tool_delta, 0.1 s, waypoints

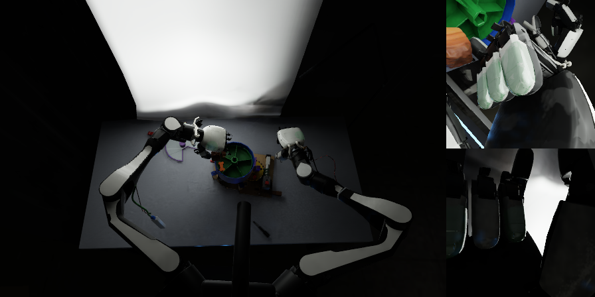R 228 1061 497, -65 74 18, -4 20 -98, 33, tips 44 99 66, 49 43 74, 19 76 -1, 32 72 -13, 47 73 -29. L -33 1036 454, 11 94 -33, 99 -10 4, 34, tips 13 -100 67, 19 -43 74, 9 -76 -4, 27 -74 -14, 44 -77 -30. Camera 1209, 0 91 42, 100 0 0

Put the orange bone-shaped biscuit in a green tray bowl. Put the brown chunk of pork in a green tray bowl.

R502500499499500501496t500501500i500499500 L540546500492501483481t500499500i500500500l500500500
